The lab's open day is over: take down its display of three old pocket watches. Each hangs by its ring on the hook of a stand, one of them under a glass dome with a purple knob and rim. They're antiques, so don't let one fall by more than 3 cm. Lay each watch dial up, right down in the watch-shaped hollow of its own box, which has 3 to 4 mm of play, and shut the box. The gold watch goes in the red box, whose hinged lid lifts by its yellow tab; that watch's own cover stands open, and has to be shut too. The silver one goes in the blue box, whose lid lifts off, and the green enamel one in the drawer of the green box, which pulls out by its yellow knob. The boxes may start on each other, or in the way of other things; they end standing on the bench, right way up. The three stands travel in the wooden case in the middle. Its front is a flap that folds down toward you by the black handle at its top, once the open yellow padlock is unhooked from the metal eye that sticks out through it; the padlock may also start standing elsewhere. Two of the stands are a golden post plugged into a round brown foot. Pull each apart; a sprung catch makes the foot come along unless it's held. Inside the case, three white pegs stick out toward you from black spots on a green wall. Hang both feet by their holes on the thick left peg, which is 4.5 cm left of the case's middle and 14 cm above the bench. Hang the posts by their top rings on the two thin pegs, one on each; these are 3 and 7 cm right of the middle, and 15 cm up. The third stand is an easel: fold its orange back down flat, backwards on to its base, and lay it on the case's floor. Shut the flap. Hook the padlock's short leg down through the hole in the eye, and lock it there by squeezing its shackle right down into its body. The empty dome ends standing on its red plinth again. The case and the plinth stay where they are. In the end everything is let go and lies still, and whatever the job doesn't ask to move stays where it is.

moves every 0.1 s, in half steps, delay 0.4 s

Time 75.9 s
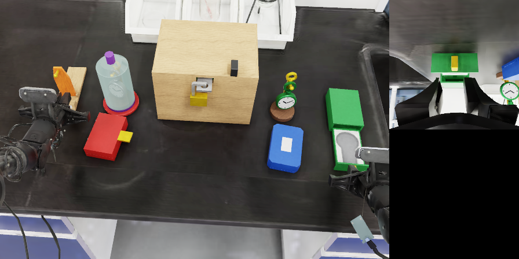C556 R597688356509561578401500512025 L422687411509530595400499510000

L484468505506494498500
L484470505506494498500
L488474505504496498500
L492480503
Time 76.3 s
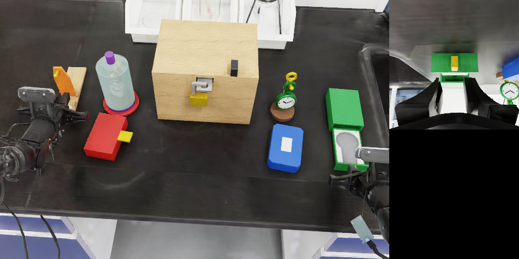C556 R597688356509561578401500512025 L422687411509530595401499510000

L498490502
hold
hold
hold
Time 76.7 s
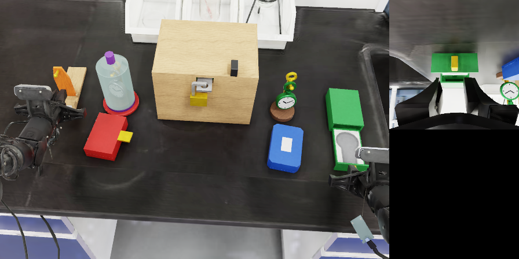C556 R597688356509561578401500512025 L420684412507528596400500508000

L503500516
L504496530
L503498542
L506508546
L508518548492502501500
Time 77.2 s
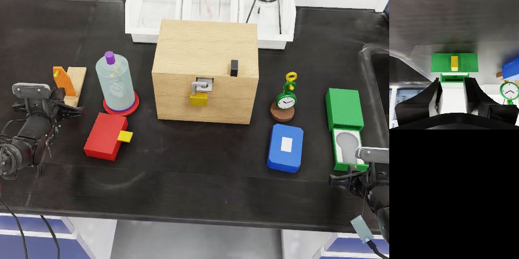C556 R597688356509561578401500512025 L419683412507528596400500507000

L512520547490504501500
L514524547488504503500
L514526545488504503500
L513534541488504503500
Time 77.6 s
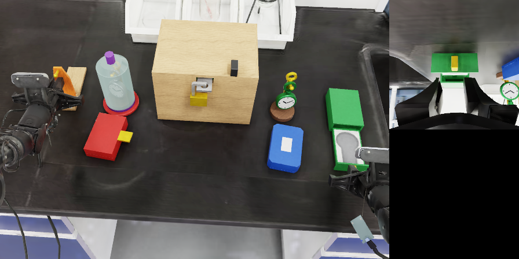C556 R597688356509561578401500512025 L418682420505527596400501505000

L513538537488504503500
L510530523490502503500
L509530517490502505500
L507526515492502505500
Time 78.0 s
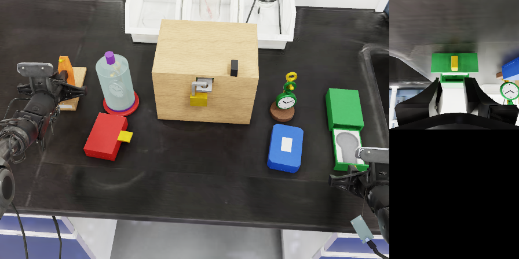C556 R597688356509561578401500512025 L418684427506531595400502506000

L507524515492502505500
L507520512494502502500
L505518508494500504500
L504516504494500504500
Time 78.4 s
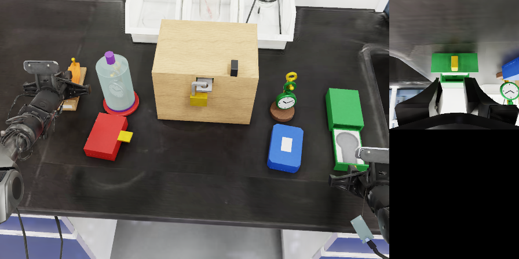C556 R597688356509561578401500512025 L419690432506536593400502506000

L502516504494500504500
L502516504494500504500
L502516504494500504500
L500512502496500504500
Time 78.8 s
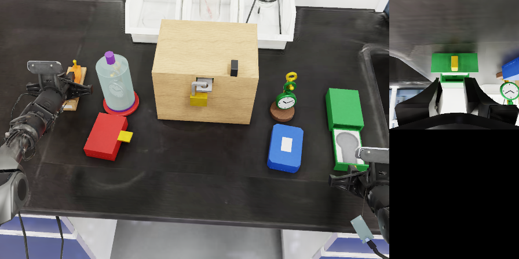C556 R597688356509561578401500512025 L419694434507538592400502507000

L500506500
L498506498496498504500
L498506498496498504500
L498506498496498504500
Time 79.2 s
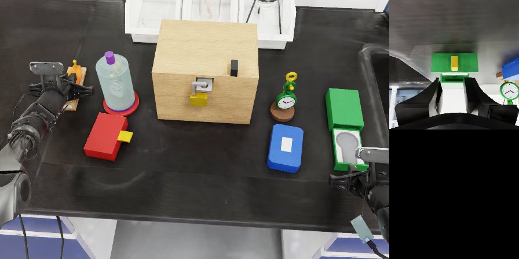C556 R597688356509561578401500512025 L420695435508538592400503508000

L498506498496498504500
L498506498496498504500
L498506498
L498506498
L498506498
L498504498
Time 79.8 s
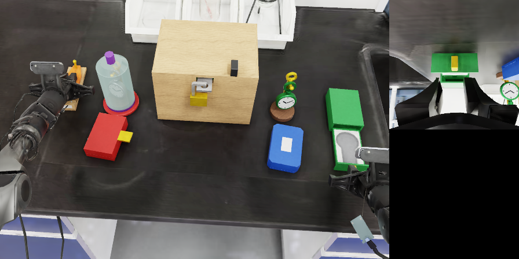C556 R597688356509561578401500512025 L420695435508539592400503507000

L498504498
L498504498
R511476509492508495519 L498492498
R521450518481516491519 L498480496
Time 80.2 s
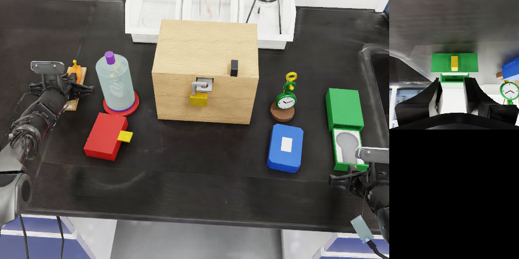C556 R597688356509561578401500512025 L420695435507539592400501507000

R517454517483514491510 L498470496
R503464512492506497500 L498460498
R482480531491502511513 L500460500
R468484557486502521513 L500466500
R467486561486500523508 L498476500
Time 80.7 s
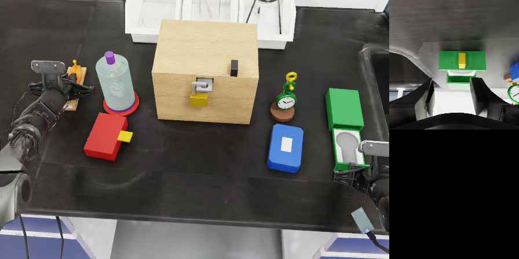C556 R601684357516567573402504518043 L420695434506541591400500507000

R456496560486496527509 L498482500
R446502558487494533508 L498484502
R444500558488490531505 L498484502
R436494559492486533505 L498484502
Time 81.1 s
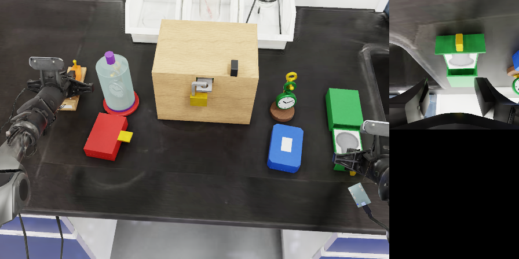C556 R599681363513570570402499520055 L420692434507541591400500507000

R430492560496484532505 L498486502
R424488560498482532500 L498490502
R420486560501480534500 L500496500
R418484558503480534500
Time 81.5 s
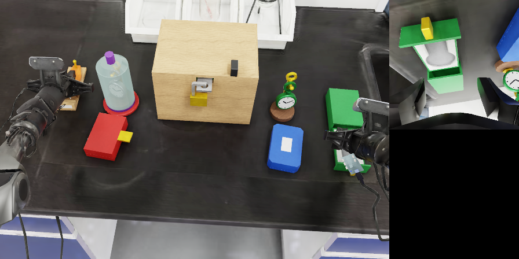C556 R592682374499576565403483518065 L420691434507541591400500507000

R420482552504480532500
R433478537504482526500
R438474527504484522500
R442470523506484522500
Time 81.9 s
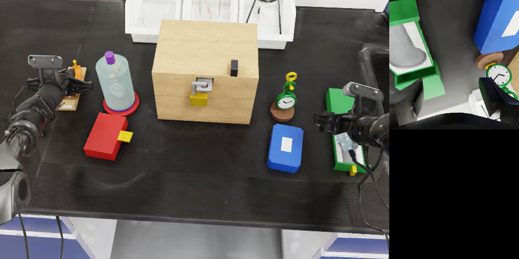C556 R583684385483575564406468512068 L420690434507540591400501507000

R443466520506484520500
R445464516506484520500
R449464510505484518500
R450462508505486516500
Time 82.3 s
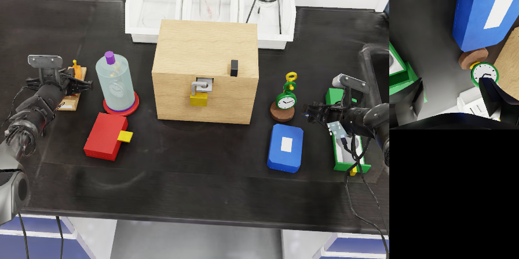C556 R577686392473572564409459507068 L420690434507540591400501507000

R452462506505486516500
R452460506505486516500
R452458506505486516500
R454458504503488514500
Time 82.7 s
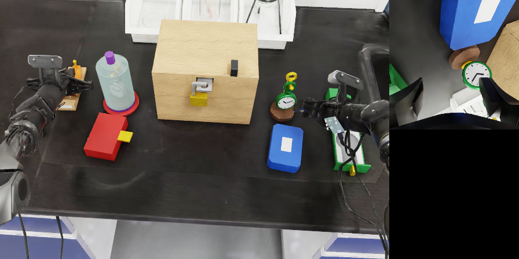C556 R574686395467569564411454504068 L420690434507540591400501507000

R458458499503488512500
R461458495503490512500
R465458493503490512500
R467458492503490512500
